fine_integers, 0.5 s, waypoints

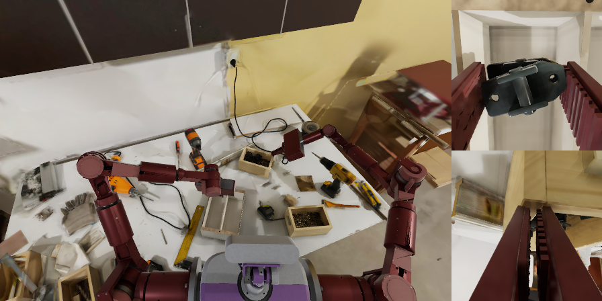R 662 -174 104, 7 74 -67, -100 10 1, 3. L 406 120 110, 21 -4 -98, -15 -99 1, 39. Camera -104 72 1037, 64 1 -77, 2 -100 0
66206,-17404,10416,-16280,17963,7332,257,40574,12000,10964,30889,-2345,3294,3922

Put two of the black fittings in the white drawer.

66202,-17407,10418,-16285,17963,7330,256,40236,12184,2817,31048,-2474,3351,0
